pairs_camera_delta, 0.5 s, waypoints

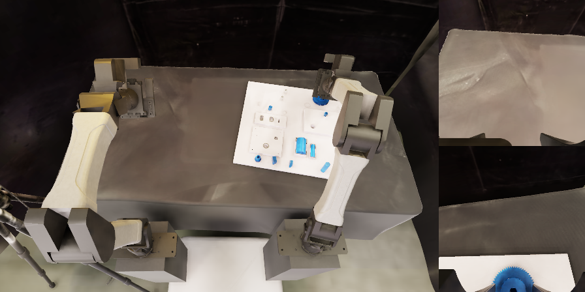R 399 -193 1021, 18 -25 95, 97 19 -13, 48. L -232 -101 769, 0 -27 96, 100 -2 0, 73. Camera 821, -1 -51 -86

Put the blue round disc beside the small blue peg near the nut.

R: position x=+0 y=+0 z=+0 rotation rx=+0.0 ry=+0.1 rz=-0.1 grip=-43 | L: position x=+0 y=+0 z=+0 rotation rx=-0.1 ry=+0.0 rz=+0.0
